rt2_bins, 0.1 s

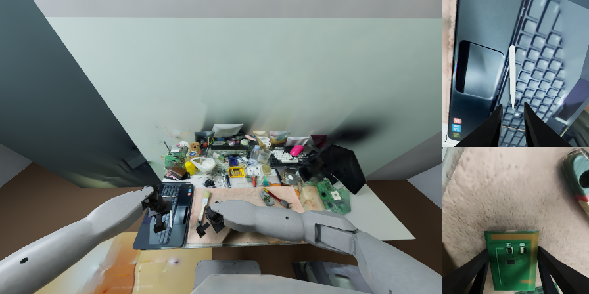R 325 81 25, 1 0 -100, 79 61 1, 53. L 356 342 98, -1 -1 -100, -31 95 0, 24. Base. Camera 157 59 801, 69 0 -72, 0 -100 0

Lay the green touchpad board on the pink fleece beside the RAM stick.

0 126 128 125 127 129 128 134 128 128 128 128 128 128 188 128 128 128
